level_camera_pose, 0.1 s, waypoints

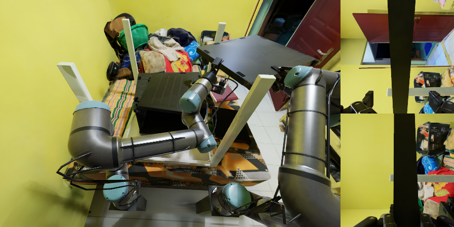R 517 352 576, -27 0 96, 1 100 0, 32. L 255 356 600, 57 0 82, 1 100 0, 87. Camera 974, 2 77 64, 100 -2 0
R629588394473500596501600500032 L564589400557500582501600500087

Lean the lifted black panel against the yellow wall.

R629588394474500596500600500000 L569589407557499582502600500087
